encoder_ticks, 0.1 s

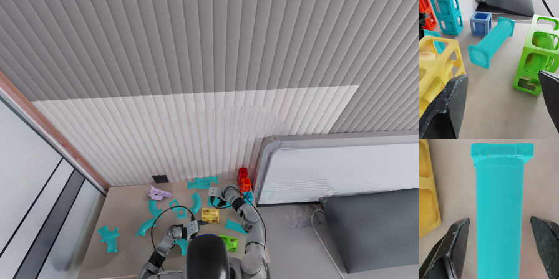R joints -72 -25 59 50 14 30 60, 370 -75 35, 9 34 -94, 97 -26 0, 53. L joints -13 44 -24 -20 -25 14 -54, 206 3 94, 7 -95 -31, -100 -7 0, 59. Camera -47 -11 1051, 66 -4 -75, -10 -99 -3
1231,1766,2722,2622,2212,2387,2735,53,1904,2551,1773,1821,1767,2207,1434,59

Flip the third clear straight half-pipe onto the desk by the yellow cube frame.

1237,1766,2724,2619,2212,2389,2734,54,1904,2551,1773,1821,1767,2207,1434,60
